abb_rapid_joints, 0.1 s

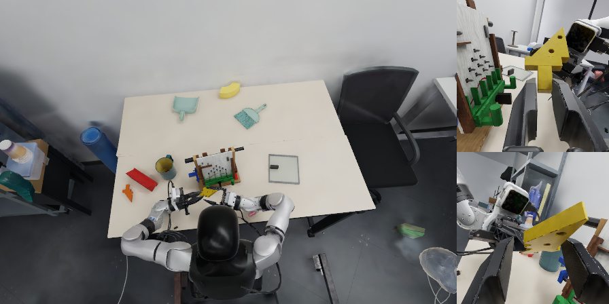R joints -84 -41 121 7 48 -71 -20, 242 63 168, 19 95 26, 93 -26 25, 45. L joints -40 80 -69 -5 -90 -41 -56, 244 93 156, 26 -95 15, -96 -24 16, 14. Camera -85 -32 1110, 48 0 -88, -3 -100 -2
T_ROB_R: MoveAbsJ [-84.0,-41.1,121.2,7.5,48.1,-70.5,-20.2], vmax, fine, tool0;
T_ROB_R: g_MoveTo 44.6;
T_ROB_L: MoveAbsJ [-40.1,80.0,-69.4,-5.1,-89.6,-40.9,-56.4], vmax, fine, tool0;
T_ROB_L: g_MoveTo 13.6;

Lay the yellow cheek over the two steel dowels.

T_ROB_R: MoveAbsJ [-83.9,-41.6,121.0,7.4,47.3,-70.2,-21.0], vmax, fine, tool0;
T_ROB_R: g_MoveTo 44.9;
T_ROB_L: MoveAbsJ [-40.0,80.1,-69.4,-4.8,-89.6,-41.1,-57.2], vmax, fine, tool0;
T_ROB_L: g_MoveTo 0.0;
